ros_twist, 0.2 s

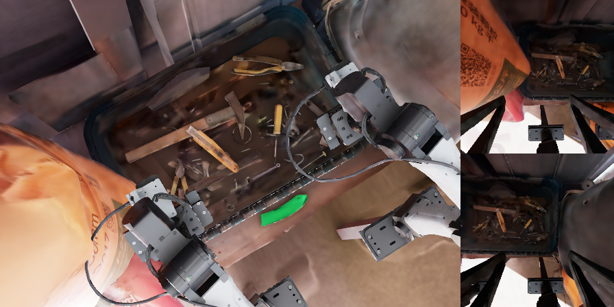R 277 -143 1085, 45 -1 -89, 2 -100 2, 98. L 280 248 1088, 46 -1 -89, 0 -100 1, 98. Camera 164 174 2222, 13 -8 -99, -52 -85 0

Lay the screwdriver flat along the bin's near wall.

right_twist: {linear: {x: 0.008, y: 0.005, z: 0.002}, angular: {x: 0.00, y: 0.04, z: 0.16}}
right_gripper: {position: 0.098}
left_twist: {linear: {x: 0.000, y: 0.000, z: 0.000}, angular: {x: 0.00, y: 0.00, z: 0.00}}
left_gripper: {position: 0.098}
